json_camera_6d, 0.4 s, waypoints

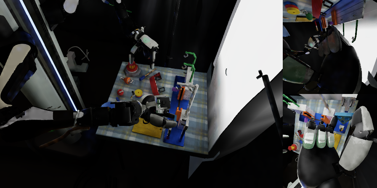R 121 100 722, 69 71 16, -14 34 -93, 44, tips 49 112 70, 59 49 82, 27 85 -4, 45 78 -12, 57 81 -32. L 4 -158 997, -32 91 -25, 93 26 -26, 95, tips 30 -134 75, 36 -13 85, 18 -76 6, 34 -76 -8, 48 -75 -21. Camera 815, 0 -61 -79
{"right": {"position": [0.121, 0.100, 0.722], "rotation": [0.710, -0.619, -0.335, -0.138, 0.344, -0.929], "gripper": 0.044, "thumb": [0.049, 0.112, 0.070], "index": [0.059, 0.049, 0.082], "middle": [0.027, 0.085, -0.004], "ring": [0.045, 0.078, -0.012], "little": [0.057, 0.081, -0.032]}, "left": {"position": [0.004, -0.158, 0.997], "rotation": [0.172, 0.313, 0.934, 0.932, 0.256, -0.258], "gripper": 0.095, "thumb": [0.030, -0.134, 0.075], "index": [0.036, -0.013, 0.085], "middle": [0.018, -0.076, 0.006], "ring": [0.034, -0.076, -0.008], "little": [0.048, -0.075, -0.021]}}

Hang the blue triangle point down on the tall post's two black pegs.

{"right": {"position": [0.134, 0.103, 0.722], "rotation": [0.705, -0.624, -0.337, -0.138, 0.345, -0.928], "gripper": 0.028, "thumb": [0.049, 0.112, 0.070], "index": [0.059, 0.049, 0.082], "middle": [0.027, 0.085, -0.004], "ring": [0.045, 0.078, -0.012], "little": [0.057, 0.081, -0.032]}, "left": {"position": [0.003, -0.156, 0.998], "rotation": [0.172, 0.313, 0.934, 0.932, 0.257, -0.257], "gripper": 0.095, "thumb": [0.030, -0.134, 0.075], "index": [0.036, -0.013, 0.085], "middle": [0.018, -0.076, 0.006], "ring": [0.034, -0.076, -0.008], "little": [0.048, -0.075, -0.021]}}
